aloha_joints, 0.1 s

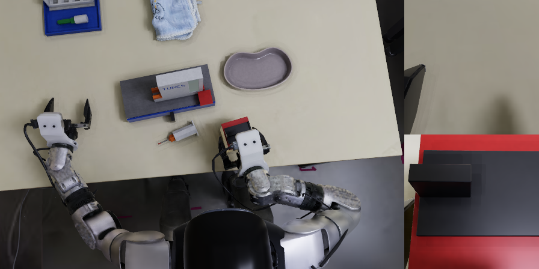R joints -22 -46 53 -47 72 26 -71, 235 -65 49, 80 17 -57, 21 -98 0, 81. L joints -15 40 22 35 -19 0 -34, 353 349 41, 96 -6 -29, -8 -99 -7, 81. Camera 114 31 921, 15 -1 -99, -7 -100 0
[-0.259, 0.696, 0.383, 0.602, -0.330, 0.005, -0.600, 1.00, -0.380, -0.805, 0.919, -0.816, 1.253, 0.460, -1.241, 1.00]

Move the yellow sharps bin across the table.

[-0.259, 0.696, 0.383, 0.602, -0.330, 0.005, -0.600, 1.00, -0.380, -0.807, 0.921, -0.817, 1.252, 0.459, -1.238, 0.64]
